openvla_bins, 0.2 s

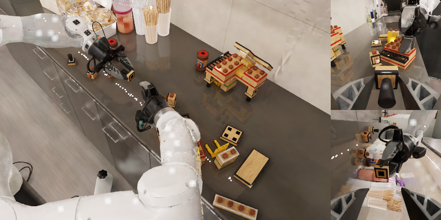R -82 -76 910, -48 -59 65, -10 -69 -71, 45. L -134 -132 976, 77 63 -9, -59 67 -44, 30. Camera 807, 0 -63 -78

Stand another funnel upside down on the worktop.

128 128 128 128 128 128 147 134 132 120 114 130 118 0
